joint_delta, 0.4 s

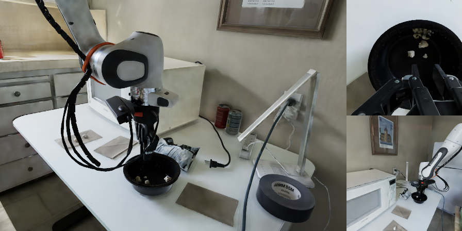R joints -17 7 6 -146 -4 155 12, 448 -91 109, 1 -2 -100, 35 94 -2, 26. Camera 60 -517 471, 71 60 -37, 67 -74 8

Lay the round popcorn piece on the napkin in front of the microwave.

R486510496517521482463499
